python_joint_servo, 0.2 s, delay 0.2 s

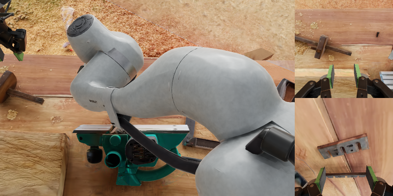R joints 20 49 20 -84 -28 115 -23, 547 52 13, -8 -26 -96, 97 -25 -1, 82. L joints -16 9 21 -117 -4 124 6, 574 349 210, -1 0 -100, 3 -100 0, 44. Camera 174 -15 865, 41 1 -91, 4 -100 0
right.servo_j([0.357, 0.863, 0.353, -1.470, -0.493, 2.003, -0.407])
right.gripper.move(0.082)
left.servo_j([-0.283, 0.156, 0.367, -2.037, -0.073, 2.167, 0.108])
left.gripper.move(0.044)

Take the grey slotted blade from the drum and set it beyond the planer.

right.servo_j([0.372, 0.873, 0.339, -1.461, -0.498, 2.013, -0.404])
right.gripper.move(0.070)
